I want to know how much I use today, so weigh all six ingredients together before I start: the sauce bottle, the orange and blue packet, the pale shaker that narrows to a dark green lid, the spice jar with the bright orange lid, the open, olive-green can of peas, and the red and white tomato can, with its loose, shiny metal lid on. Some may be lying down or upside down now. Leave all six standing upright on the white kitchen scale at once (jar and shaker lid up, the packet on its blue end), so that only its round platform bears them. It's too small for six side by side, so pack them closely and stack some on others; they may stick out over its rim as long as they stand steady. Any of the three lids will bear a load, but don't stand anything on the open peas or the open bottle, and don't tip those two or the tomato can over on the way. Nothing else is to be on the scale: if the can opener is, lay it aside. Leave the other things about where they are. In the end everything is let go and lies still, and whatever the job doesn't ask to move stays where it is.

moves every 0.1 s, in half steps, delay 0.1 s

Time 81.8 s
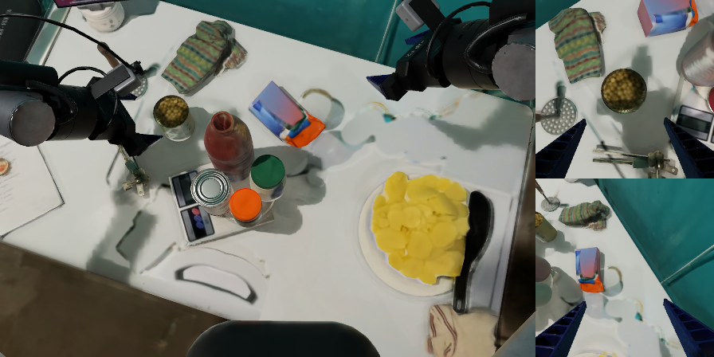C577 R553665342457578545571499571097e602626254 L443699329548581533556500417100e388634246

R513500509
R513502507498500500500
R513502507
R511500509
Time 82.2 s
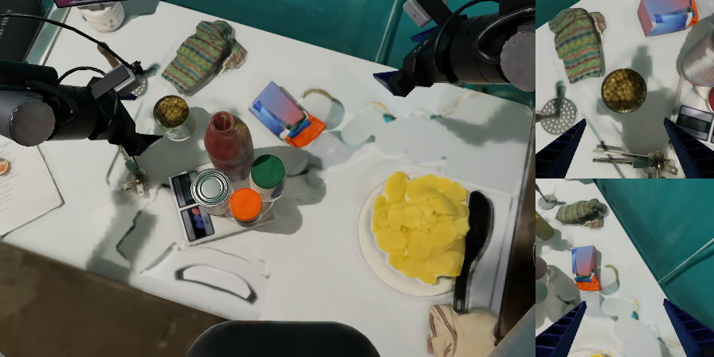C577 R556665343457579544571499571097e601626255 L443699329548581533556500417100e388634246

R511500509
R504498506
hold
hold
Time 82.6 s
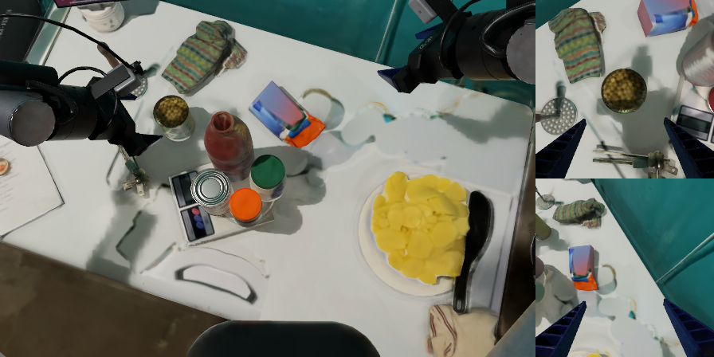C577 R557666344457579544571500571097e600626255 L443699329548581533556500417100e389635246

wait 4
L513524511
L527550520
L523538512
L519530513
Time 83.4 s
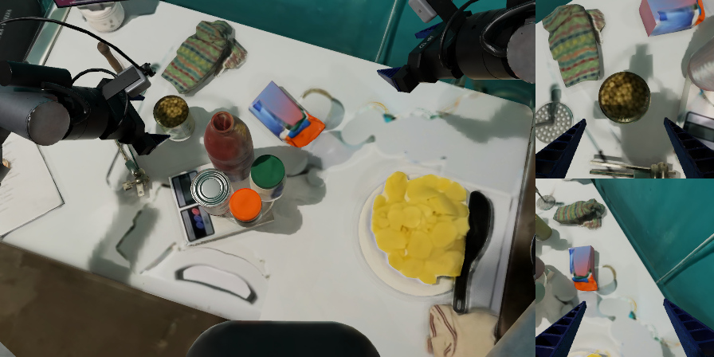C577 R557665344457579544571500571097e600626255 L446706331548582532556499417100e392638249

L521532517
L525538512
L515526513500502502500
L513520511
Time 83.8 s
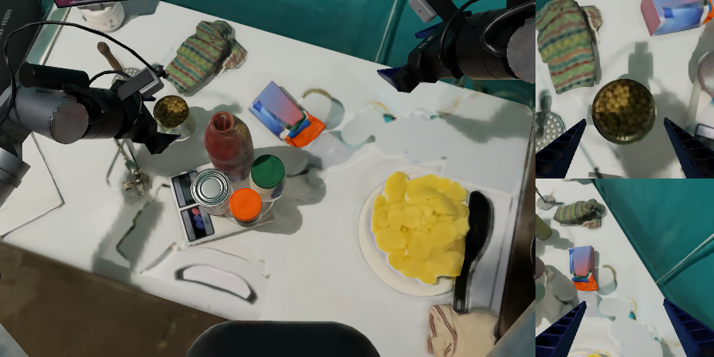C577 R557665344457579544571500571097e600626255 L449711333548582533556500417100e395642251

L513518509
L510516505
L508512505
L508512505
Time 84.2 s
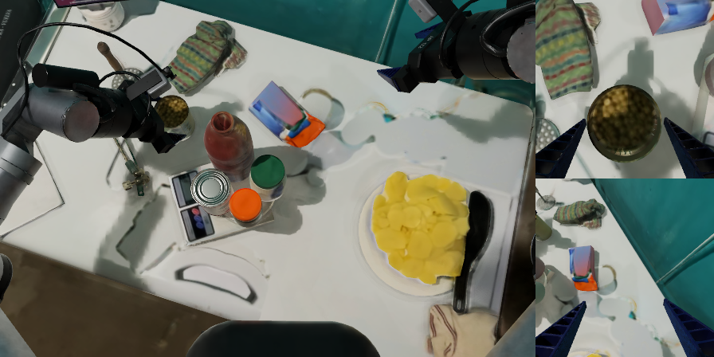C577 R557665344457579544571500571097e600626255 L451715335548582532556500417100e398644253

L510512505
L510512505
L506508506
L504504504
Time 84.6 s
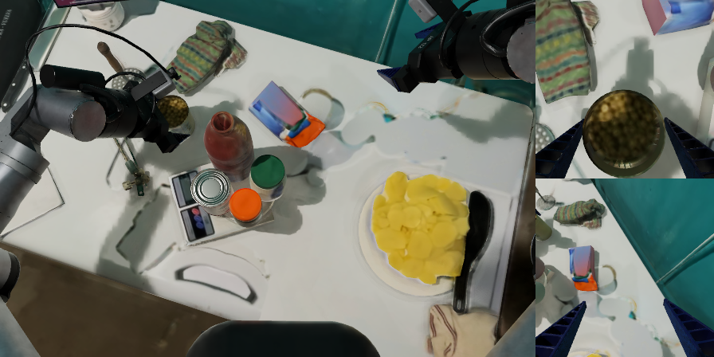C577 R557665344457579544571500571097e600626255 L453717336548582532556500417100e399645254

hold
hold
hold
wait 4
L500500500500500500460
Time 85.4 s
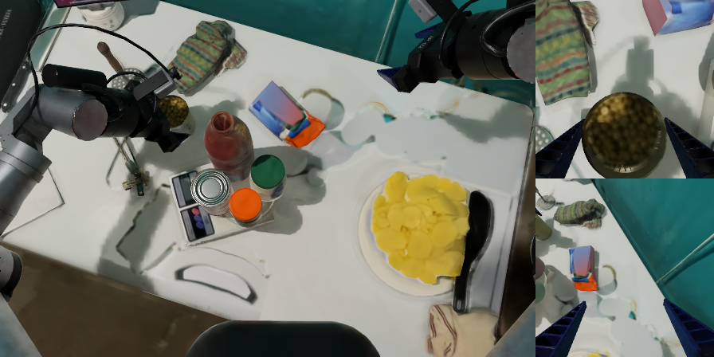C577 R557665344457579544571500571097e600626255 L453717336548582532556500417100e400645254

L500500500500500500460
L500500500500500500460
L500500500500500500460
L500500500500500500460
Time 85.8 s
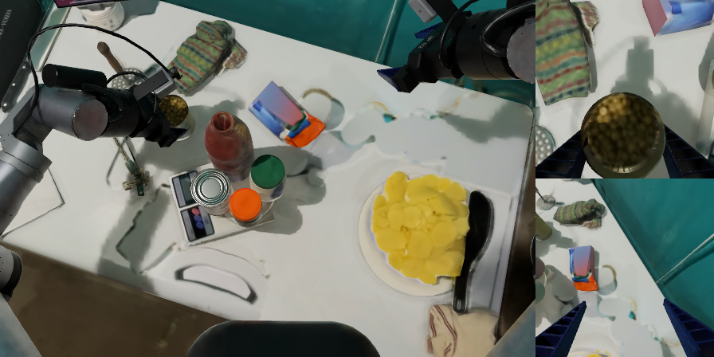C577 R557665344457579544571500571097e600626255 L453717336548582532556500417074e399645254

L500500500500500500460
L498468500
L498438500
L502414504
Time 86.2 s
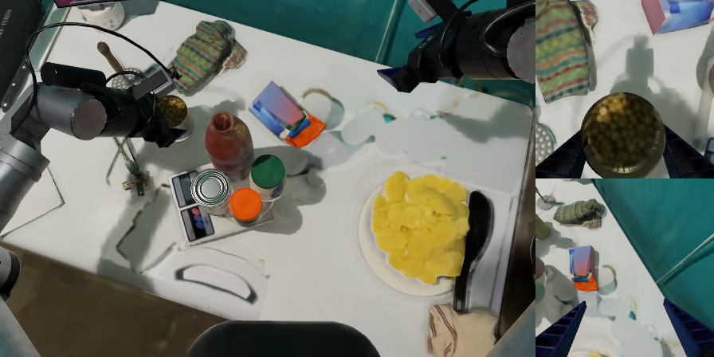C577 R557665344457579544571500571097e600626255 L453715336547582532556500417074e399644254

L506408504
L504444502
L502478504
hold
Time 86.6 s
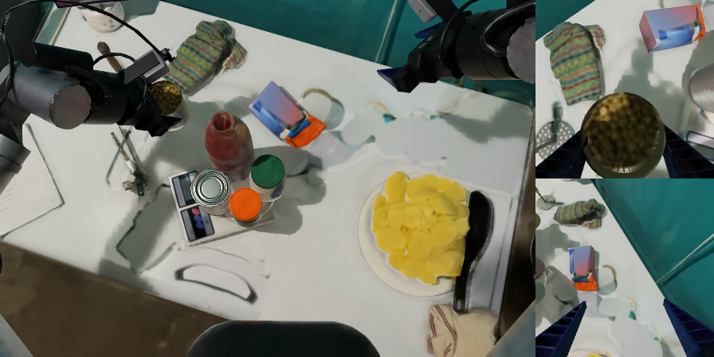C577 R557665344457579544571500571097e600626255 L453702336547582533556501417074e396637254

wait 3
L498482474500498498490
L496468450500494498490
L497456430500494500490
L498450418500496500490
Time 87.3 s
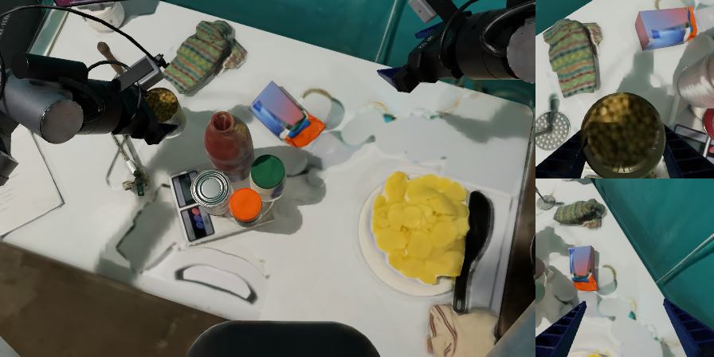C577 R557665344457579544571500571097e600626255 L452697329547582533559499419074e391634249

L496446410502494500490
L497446406502494500490
L499446406502494502490
L501446408500494500490
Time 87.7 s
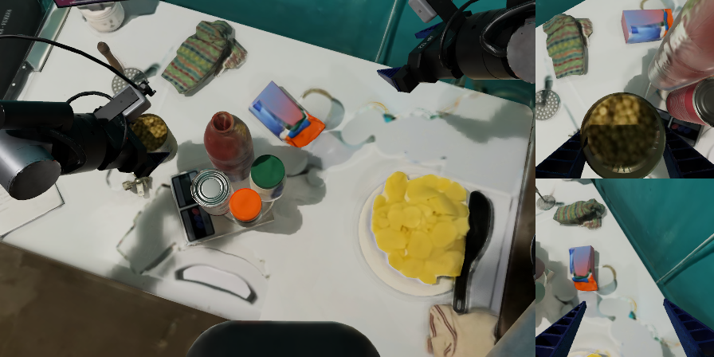C577 R557665344457579544571500571097e600626255 L450686311544582536564500423074e382622236

L524446414500494500490e486444447
L543446423500492502490
L558456446502496502490
L562466472
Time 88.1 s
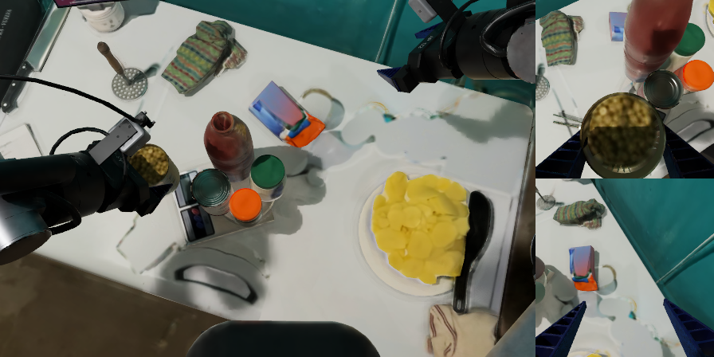C577 R557665344457579544571500571097e600626255 L456676295542582538569499428074e379612228

L567468481502500500490
L567486489
L562504498504500500490
L550512496
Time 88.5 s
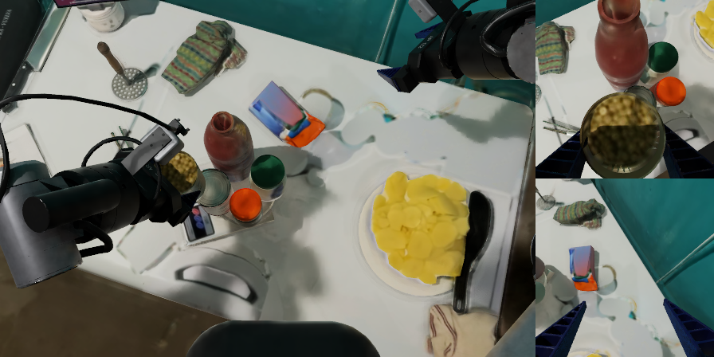C577 R557665344457579544571500571097e600626255 L469672292541582540571500429074e383617237

L534518502
L520522505
L514522503
L510518503
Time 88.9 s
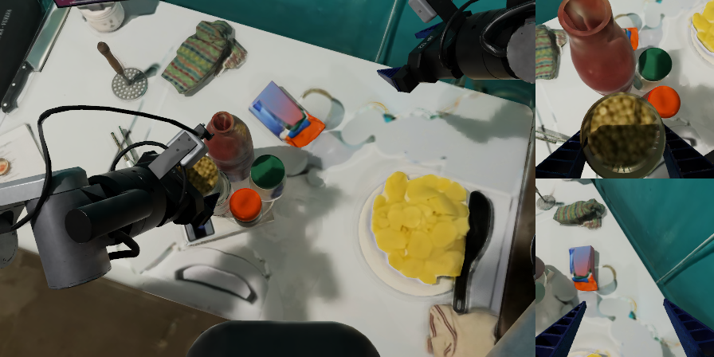C577 R557665344457579544571500571097e600626255 L475676292541582540570500429074e387622244

L508516503
L504510504e505518508
L502510502
L504510504
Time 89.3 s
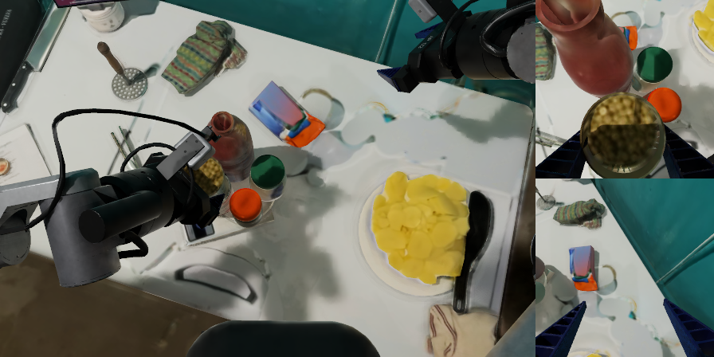C577 R557665344457579544571500571097e600626255 L477679292541582540570500429074e388625246

L504514504
L504514502
L502508502
hold
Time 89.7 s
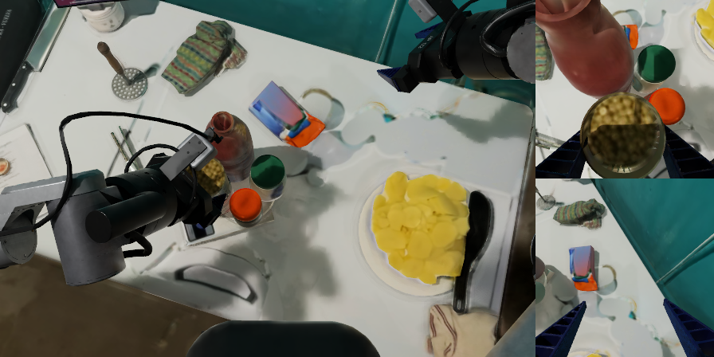C577 R557665344457579544571500571097e600626255 L477681292541582540570500429074e388627247

hold
hold
L500500502500498500517
L500500500500498500517
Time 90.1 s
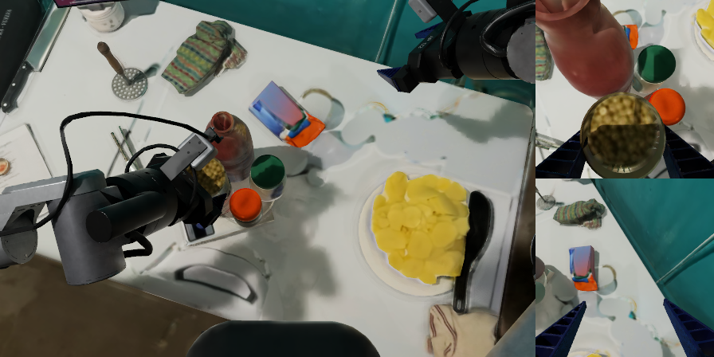C577 R557665344457579544571500571097e600626255 L477681292541582540570500429075e388627247

L500500500500500500514
hold
hold
hold
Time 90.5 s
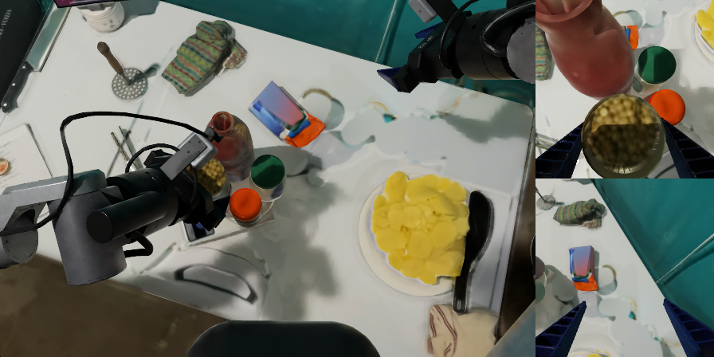C577 R557665344457579544571500571097e600627255 L477681293541582541571500429089e388626246

R482520495500498500505 L491472493
R463540491502498502505 L485444487
R463544487 L485442493
R463544487500496502500 L472450504502496500500
R455548487502496502500 L457450513502494500500
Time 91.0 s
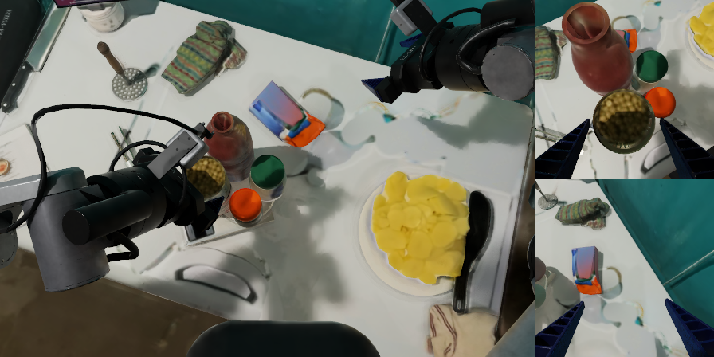C577 R550672343455577545570500572102e601631254 L474671291541582540571499430089e386620243

R453556483502496502500 L452446523504492500500
R471534488 L471468514
R471534490500496502500 L468484522500492500500
R461542491 L452488533500490500500
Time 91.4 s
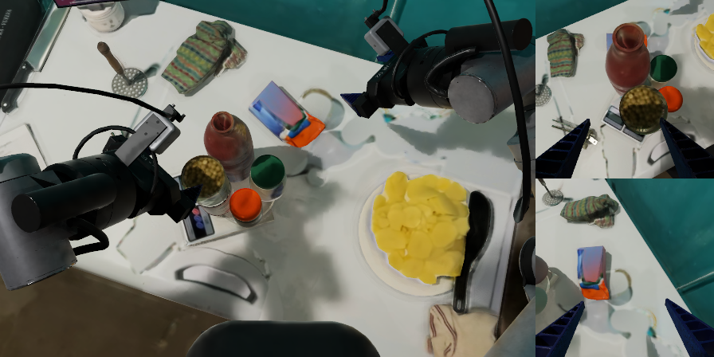C577 R543680341453576544568500573102e601635253 L467664294539581543574500432089e383615238

R453554483500496502500 L441482546502488498500
R469534488 L462488529500492498500
R469536488502498502500 L460490531500490500500e495502490
R459542489504498504500 L451488538500490500500
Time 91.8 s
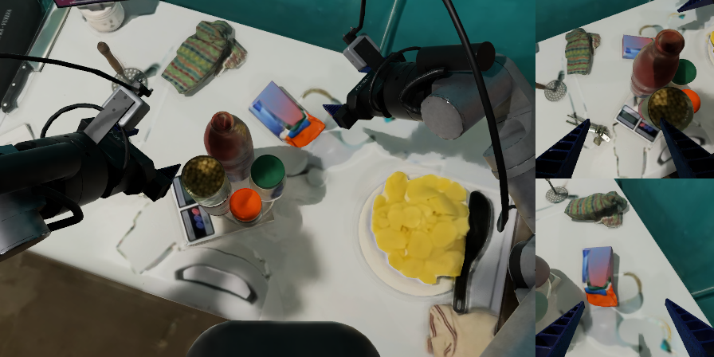C577 R536688339451575545567500574102e600640253 L458661301537581546578500437089e381613233

R450554479 L443486544500488498500
R469536486500496502500 L460490529500490498500
R469534488 L460490529500490500500
R463542491502498502500 L450486536500490500500
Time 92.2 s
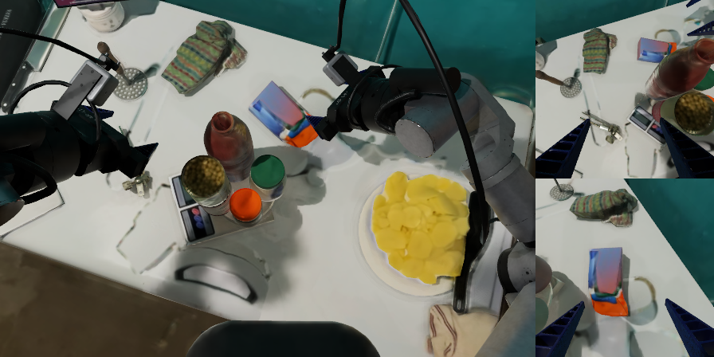C577 R528697337449573545566500575102e598646253 L448658309534580549582500443089e380613231

R453552483502496504500 L441484542502488498500
R469534486 L460490529500492498500
R475528490 L460490529500490500500
R473528494502498502500 L454486535500490500500
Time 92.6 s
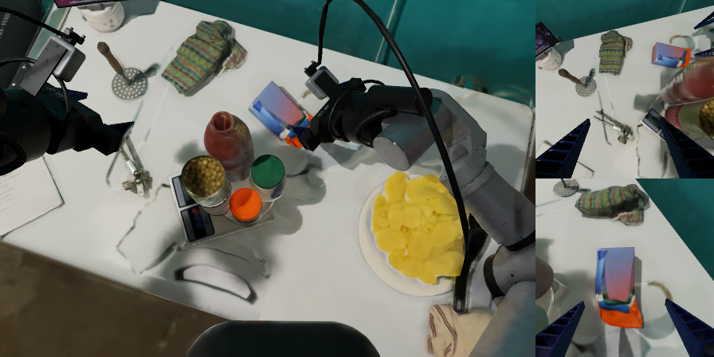C577 R521704335447572545565500576102e596650252 L439655316532580552585500448089e380612231

R471532488e484530495 L451486538502490500500
R481526491e488526495 L460490529500492498500
R490512497 L468492524500494500500
L475494520500494500500
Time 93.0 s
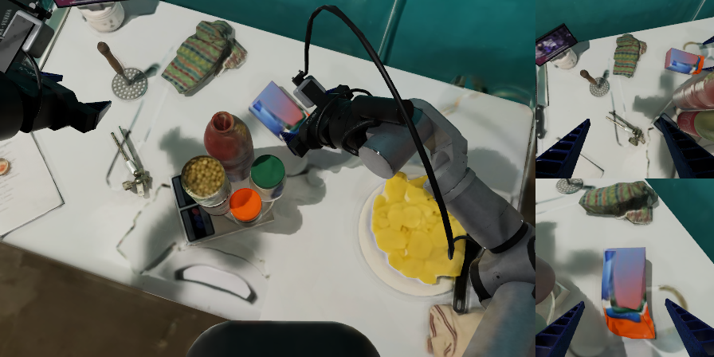C577 R516709334446571545564500577102e593654252 L430653322529579554588500453089e381613232

L479496516
L483496513500496500500
L487498511
L488498507
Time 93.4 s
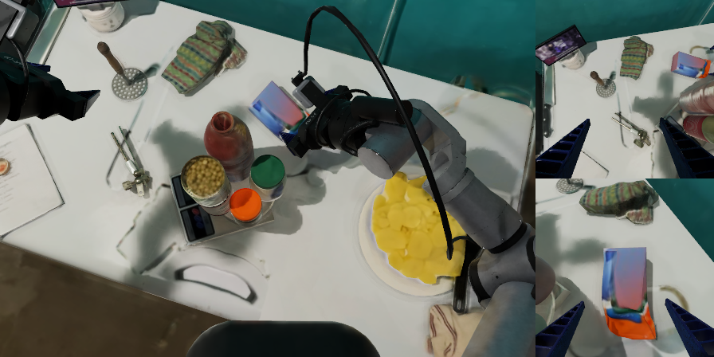C577 R516709334446571545564500577102e593655252 L426651326527579556590500456089e381613233

L488498507500498500500
L490498507
L490498507500498500500
L490500507
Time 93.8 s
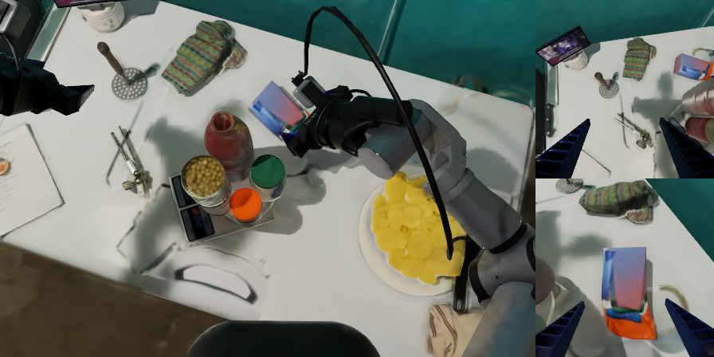C577 R516709334446571545564500577102e593655252 L424651327527578556590500457089e381614234

L496500502e503510508
hold
hold
L500504500
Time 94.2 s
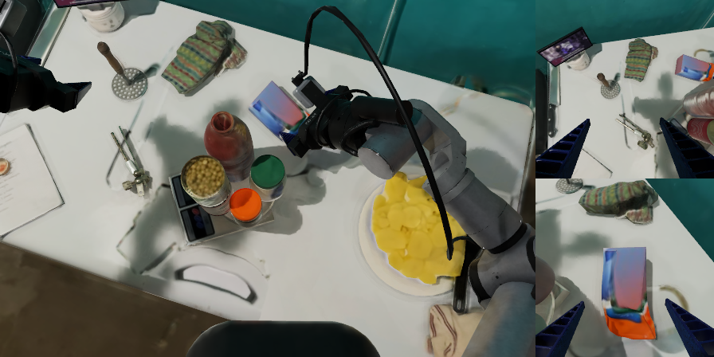C577 R516709334446571545564500577102e593655252 L424650328527578556590500457089e382615234

L500504500
hold
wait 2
R485520513
R468542526
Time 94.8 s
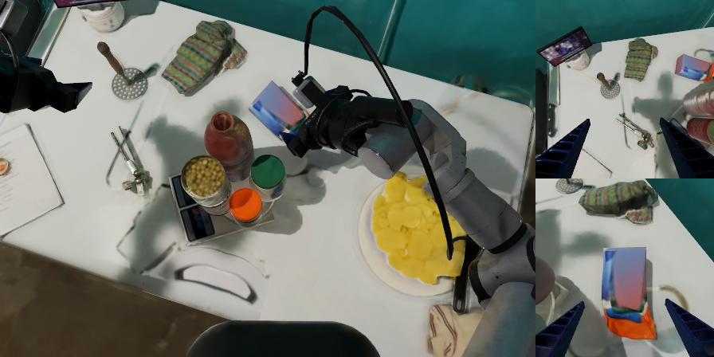C577 R515710335446571545564500577102e591655253 L424650328526578556590500457089e382615235

R475532516
R481526515
R477528522
R475530518
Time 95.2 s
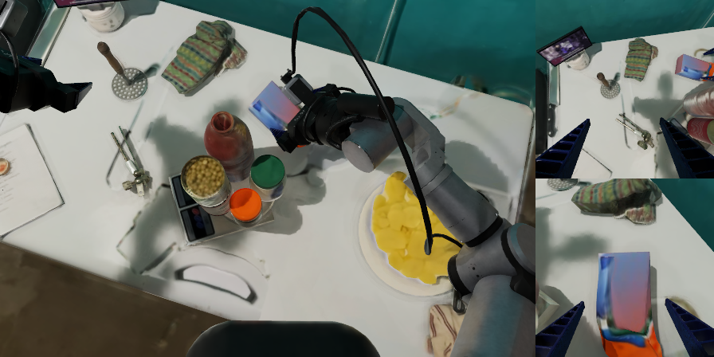C577 R509718339446571545564500577102e585658255 L424650328526578556590500457089e382615235

R485524517
R487518513
R487516511
R489512509
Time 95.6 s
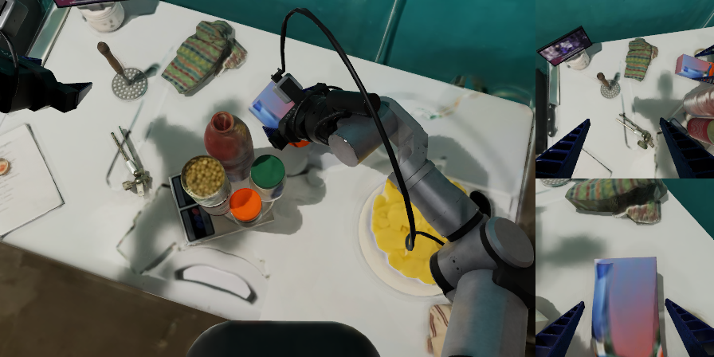C577 R506722341446571545564500577102e580660257 L424651328526578556590500457089e382615235

R492510507
R492508507
R490508507
R490508507
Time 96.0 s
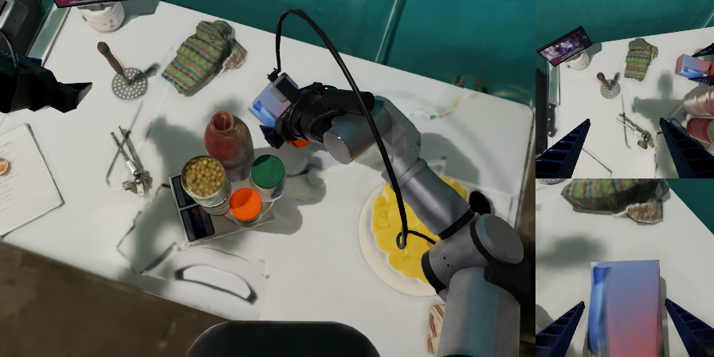C577 R505724343446571545564500577102e577661258 L424651328526578556590500457089e382615235

R492506505
R496502502
hold
hold
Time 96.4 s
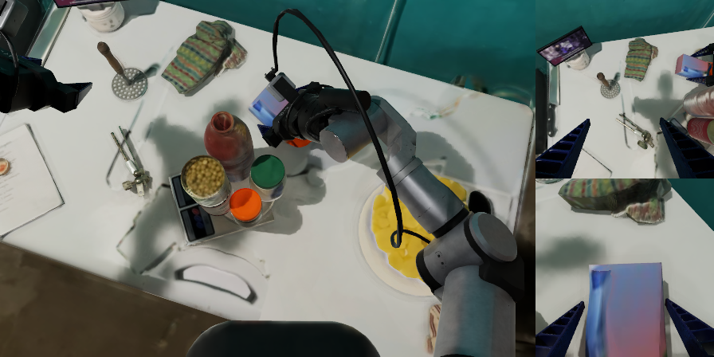C577 R504725344446571545564500577102e575661259 L424651328526578556590500457089e382615235

hold
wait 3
R500500500500498500460
R500500500500498500460
R500500502500500500460
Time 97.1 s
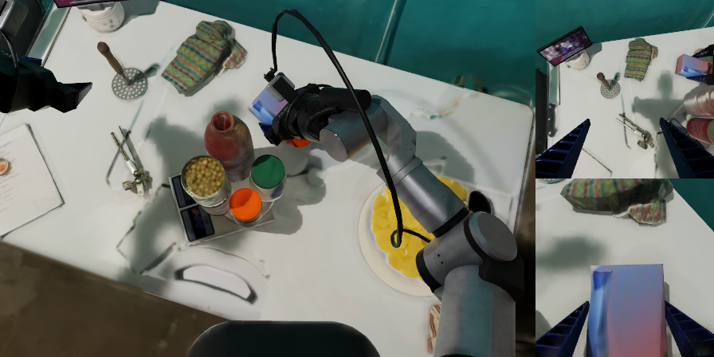C577 R504725344446571544563500577072e575661259 L424651328526578556590500457089e382615235

R500500500500500500460
R500500500500500500460
R500500500500500500460
R500500500500500500460
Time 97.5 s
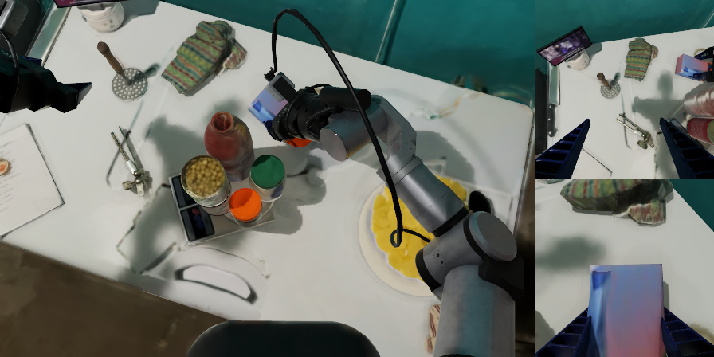C577 R504725344446571544563500577068e575661259 L424651328526578556590500457089e382615235

R500500500500500500460
R500470500
R500438500
R498412506
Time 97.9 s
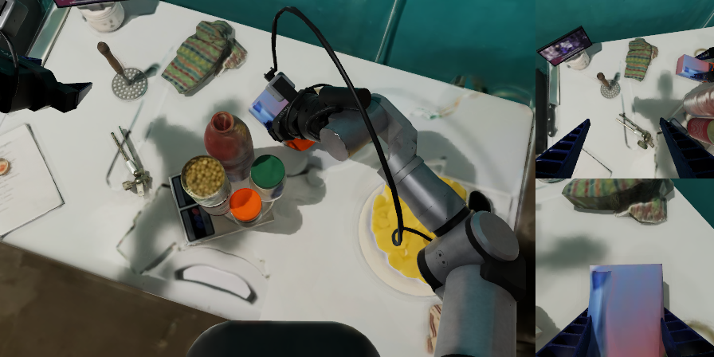C577 R504721343446572543564501577067e576659259 L424651328526578556590500457089e382615235

R496408506
R498444504
R498476502
hold
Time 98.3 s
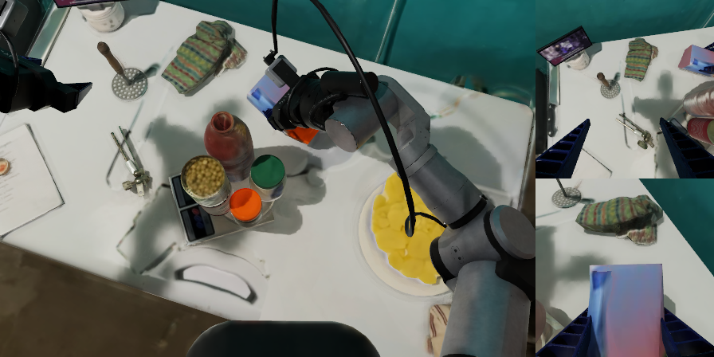C577 R504709343446572544563500577067e579654261 L424651328526578556590500457089e382615235

hold
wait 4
R510482495494508504490
R517466491487514509490
R525450488483518511490
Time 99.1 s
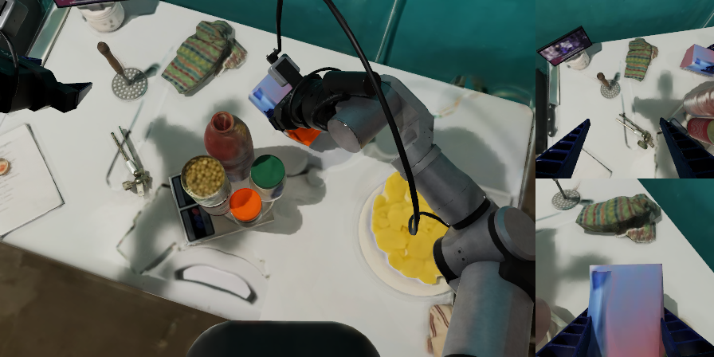C577 R506706342446572543567506574067e581653261 L424651328526578556590500457089e382615235

R527442486479520514490
R529434486479522516490
R531434486479524514490
R529438484477522514490
